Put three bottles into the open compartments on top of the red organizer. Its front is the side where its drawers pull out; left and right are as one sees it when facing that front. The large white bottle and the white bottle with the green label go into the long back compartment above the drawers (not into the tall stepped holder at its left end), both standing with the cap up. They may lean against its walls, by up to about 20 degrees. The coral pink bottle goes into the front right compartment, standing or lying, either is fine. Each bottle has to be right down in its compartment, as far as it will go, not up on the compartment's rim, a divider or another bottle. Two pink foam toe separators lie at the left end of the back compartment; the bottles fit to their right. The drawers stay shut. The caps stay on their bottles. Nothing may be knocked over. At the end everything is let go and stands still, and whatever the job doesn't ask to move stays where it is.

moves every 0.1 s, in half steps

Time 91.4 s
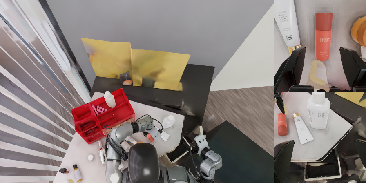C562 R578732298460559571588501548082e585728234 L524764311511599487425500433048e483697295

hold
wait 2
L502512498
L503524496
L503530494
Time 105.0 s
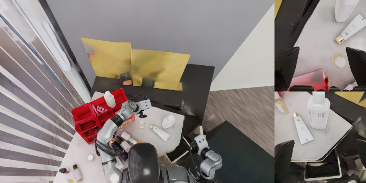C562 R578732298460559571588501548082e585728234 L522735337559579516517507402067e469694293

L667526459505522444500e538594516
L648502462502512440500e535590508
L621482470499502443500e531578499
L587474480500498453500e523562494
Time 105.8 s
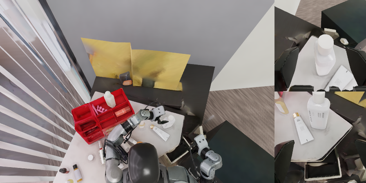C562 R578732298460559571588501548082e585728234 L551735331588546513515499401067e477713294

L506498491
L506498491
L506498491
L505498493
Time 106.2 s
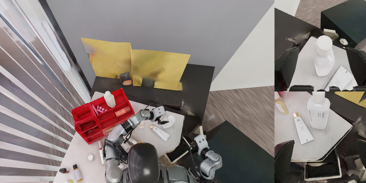C562 R578732298460559571588501548082e585728234 L551735330588546512514499401067e477713294

L503500494
hold
hold
hold
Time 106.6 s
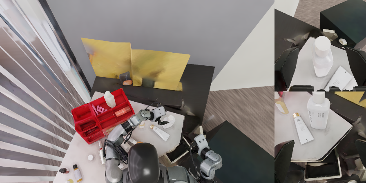C562 R578732298460559571588501548082e585728234 L552735330588546512514499401067e477713294

hold
L508510501500498502491
L516518503500498502491
L519526507500498502494
L516530511
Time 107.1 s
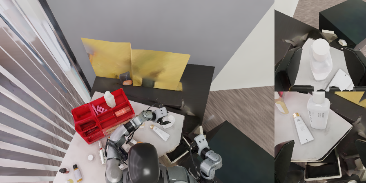C562 R578732298460559571588501548082e585728234 L555737329588546511513499401059e479714294

L509524510
L509522508
L513524506
L517530505
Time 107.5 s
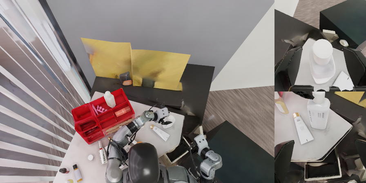C562 R578732298460559571588501548082e585728234 L558741330588546511514499401058e484715293

L517532507
L511526508
L505522509
L503516505
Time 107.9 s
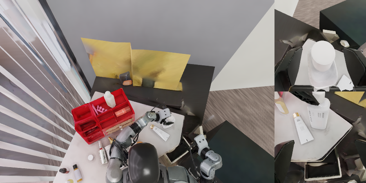C562 R578732298460559571588501548082e585728234 L561744331588546512514499401058e488716292

L501512504502498502460
L500510502499498504460
L500508500500500502460
L498508502499500504468
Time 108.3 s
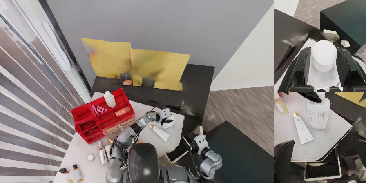C562 R578732298460559571588501548082e585728234 L561744331588545512514499401033e488717292

L496508501501500504468
L496508501501498504468
L498494498
L496482499
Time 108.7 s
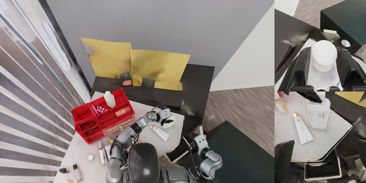C562 R578732298460559571588501548082e585728234 L561744331588546513514500401033e488716292

L496450499
L500420500
L510398489499488494490
L512398480497476493490
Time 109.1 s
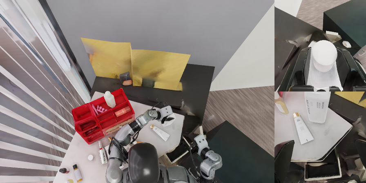C562 R578732298460559571588501548082e585728234 L560735331586549516518501402033e486711294

L511400471497468493490
L511396469499466494490
L509394471499464494490
L509396471499466496490
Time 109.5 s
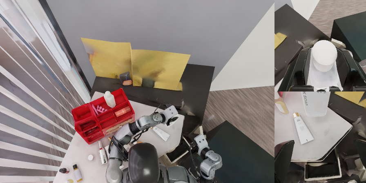C562 R578732298460559571588501548082e585728234 L562718327579548537541501409033e487706294

L507398473499466496490
L504400476499464494490
L501420482497470493490
L498440488495476495490
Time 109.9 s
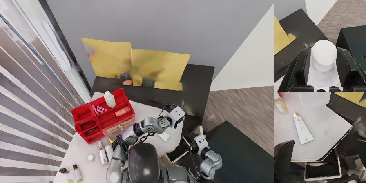C562 R578732298460559571588501548082e585728234 L564702323571547552558502418033e494700293

L496466497495486495490
L498484498495494495490
L498492502
L500492500
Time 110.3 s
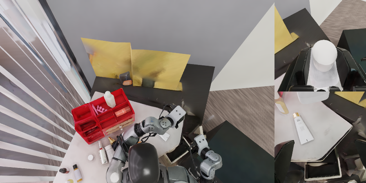C562 R578732298460559571588501548082e585728234 L563700323569547554561501421033e496698292

L500494500
L500494500
L500494500
L500494500
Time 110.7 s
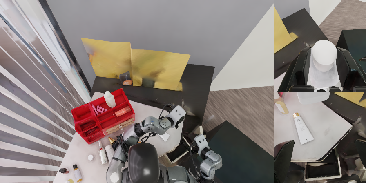C562 R578732298460559571588501548082e585728234 L563700322570547554561500421033e496698292

hold
hold
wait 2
L473488538504484501490e491494503
L392458622509440497490e470480507
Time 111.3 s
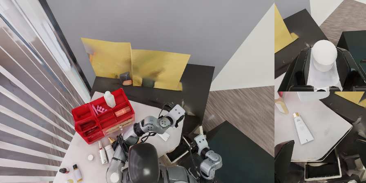C562 R578732298460559571588501548082e585728234 L560698326567546558566499425033e494697292

L273430705513386496490e445466511
L312448655509410497490e458474507
L253450631502396498490e451468504
L193454601496380497490e440460498
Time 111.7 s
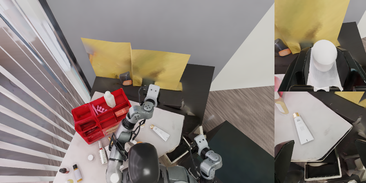C562 R578732298460559571588501548082e585728234 L520687355520542589598499479033e486692294

L245468571496402501490e452468498
L288490521490420500490e460476495
L352494499492446501490e473482493
L387494497493458505490e479486494
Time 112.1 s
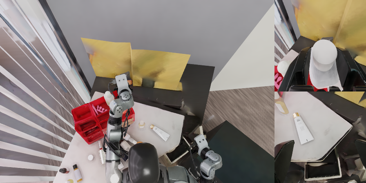C562 R578732298460559571588501548082e585728234 L481684362476547585596497528033e477687293

L464498496497486506490
L494498497501496506490
L500496498501500506490
L502496500
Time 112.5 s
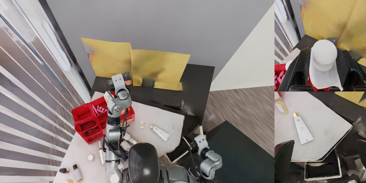C562 R578732298460559571588501548082e585728234 L479684361473547584595497532033e477687293

hold
hold
hold
hold
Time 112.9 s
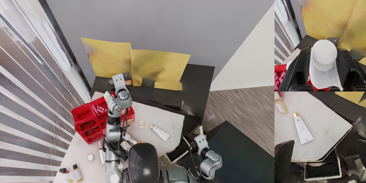C562 R578732298460559571588501548082e585728234 L479684362472547584595499532033e477687293

hold
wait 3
L497510504
L497522508
L494532509
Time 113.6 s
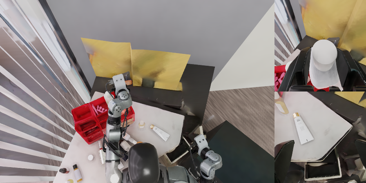C562 R578732298460559571588501548082e585728234 L479686362472547584595500531033e476689293

L492534511502498498490
L492530511
L492528511
L492528511
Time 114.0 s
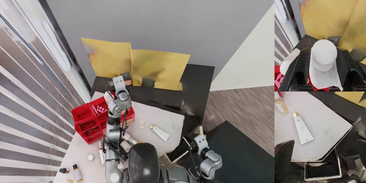C562 R578732298460559571588501548082e585728234 L478692364473546584595499531033e475694295

L490528511
L488528510
L488528510
L489518506
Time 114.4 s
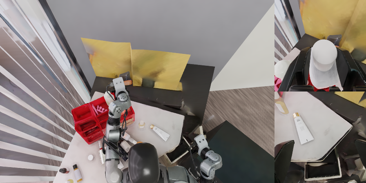C562 R578732298460559571588501548082e585728234 L477697366473546584595500531033e474698295

L491518503
L492520501
L494524501
L496520501
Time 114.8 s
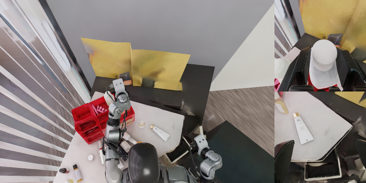C562 R578732298460559571588501548082e585728234 L477700366473546584595499531033e474701295

L496518501
L496520499
L498518500
L498516500
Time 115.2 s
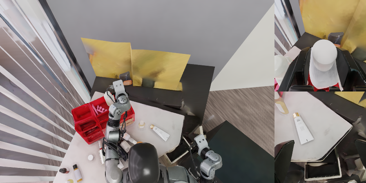C562 R578732298460559571588501548082e585728234 L476703366472546585595499531033e473705295

L498514500
L498514500
L498514502
L498514502
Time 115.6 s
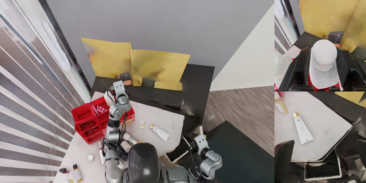C562 R578732298460559571588501548082e585728234 L476705366472546584595499531033e473706295

L496514501
L496512499
L498512500
L498514500
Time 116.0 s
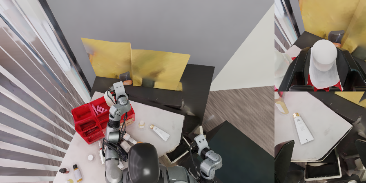C562 R578732298460559571588501548082e585728234 L476707366472546584595499531033e472708295

L496514499
L496514499
L496512501
L498510502
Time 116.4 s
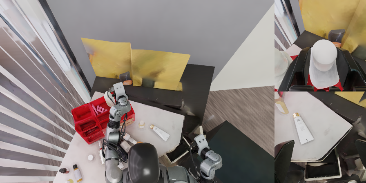C562 R578732298460559571588501548082e585728234 L476709366472546584595499531033e472709294

L498506502
L496504499
L496504499
L496504499
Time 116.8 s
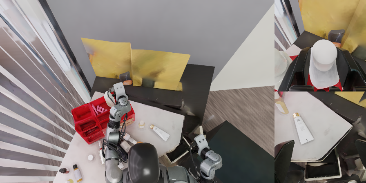C562 R578732298460559571588501548082e585728234 L476709366472546585595499531033e472710294

L496506499
L496504499
hold
hold
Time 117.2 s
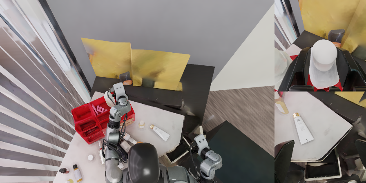C562 R578732298460559571588501548082e585728234 L476709366472546585595499532033e472710294

hold
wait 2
L500502500500500500518
L500502500500500500518
L500502500500500500514
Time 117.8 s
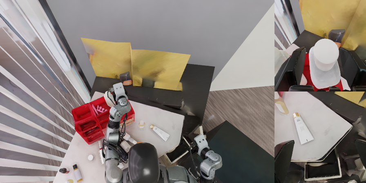C562 R578732298460559571588501548082e585728234 L476710366472546584595498532048e472710294

hold
hold
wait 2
L500466500
L500432500
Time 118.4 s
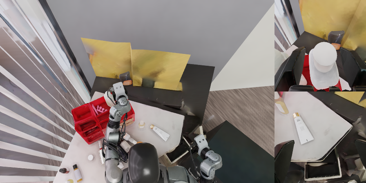C562 R578732298460559571588501548082e585728234 L476708366472545585595498532049e472709294

L502424486
L509442473
L514448466
L518444463
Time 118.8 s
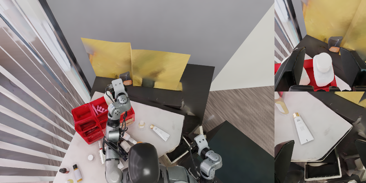C562 R578732298460559571588501548082e585728234 L476694363471544585594498533049e474700295

L514466476
L510488489
L507500497
L506500499
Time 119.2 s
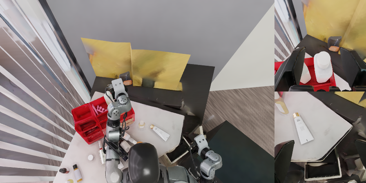C562 R578732298460559571588501548082e585728234 L477690360471545584594498533049e475697295

L506500499
L508500499
L506500499
hold
